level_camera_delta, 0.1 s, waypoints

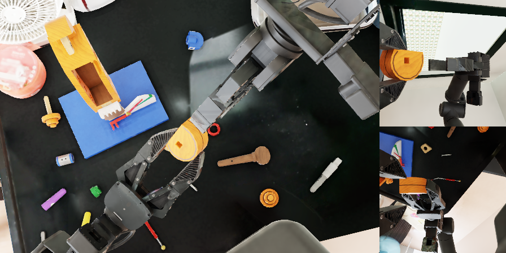R 25 569 117, -47 79 -39, -56 -61 -56, 44. L -4 651 90, 67 -34 66, 71 4 -70, 46. Camera 928, 0 98 18, 100 0 0

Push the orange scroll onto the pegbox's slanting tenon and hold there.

R500499501500500500499 L497491494504503499455
